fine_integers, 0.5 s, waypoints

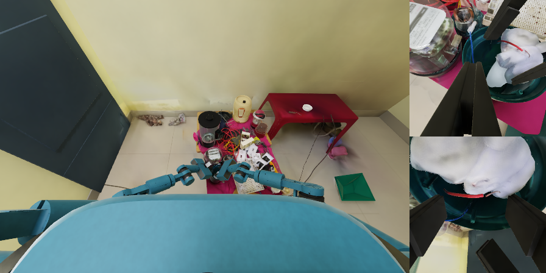R 462 -93 134, 26 43 -87, -86 52 0, 57. L 476 -37 159, 35 -57 -75, -85 -52 0, 0. Base. Camera 64 2 1095, 60 0 -80, 0 -100 0
46196,-9266,13355,-13101,23183,3452,5721,47598,-3693,15870,23126,-12961,8848,0,0,0,0

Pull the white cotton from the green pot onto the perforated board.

46124,-9247,11992,-13177,23179,3460,5691,48121,-4229,15131,23135,-12937,8872,0,-1,0,3
